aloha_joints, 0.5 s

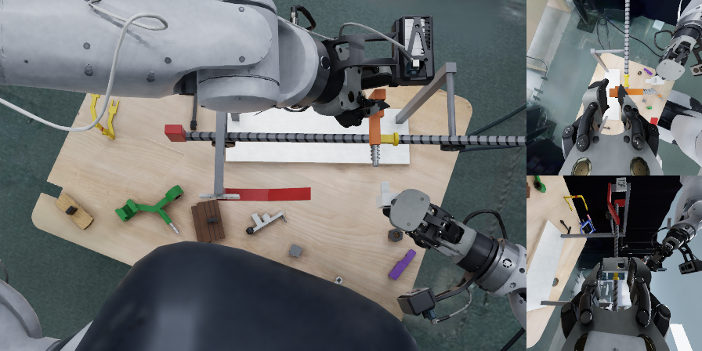R joints 30 -23 -66 -107 -98 43 -42, 329 -139 348, 14 99 -4, 3 3 100, 45. L joints 139 59 -154 -106 -19 0 -29, 437 -53 457, 32 -62 -71, -92 -39 -8, 14. Camera 193 9 1092, 15 6 -99, 37 -93 0
[2.434, 1.033, -2.690, -1.856, -0.333, -0.004, -0.507, 0.12, 0.519, -0.398, -1.158, -1.868, -1.716, 0.747, -0.737, 0.37]

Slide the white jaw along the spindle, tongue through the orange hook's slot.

[2.556, 1.169, -2.664, -1.782, -0.279, 0.039, -0.411, 0.00, 0.465, -0.362, -1.081, -1.864, -1.742, 0.708, -0.747, 0.00]
